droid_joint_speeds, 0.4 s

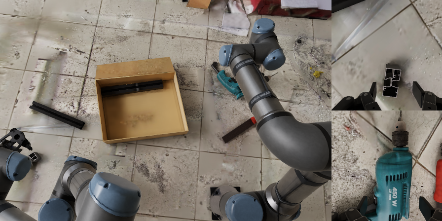R joints -86 -117 -91 -81 83 70, 559 -455 74, -31 -15 -94, -84 -41 35, 88. L joints -19 -62 -145 -63 90 113, 208 522 93, 0 0 -100, -67 -74 0, 65. Camera 151 2 1069, 25 -6 -97, -1 -100 6

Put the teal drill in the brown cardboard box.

[-0.01, -0.03, -0.11, 0.14, 0.00, -0.01, 0.00, 0.00, 0.00, 0.00, 0.00, 0.00, 0.00, 0.25]
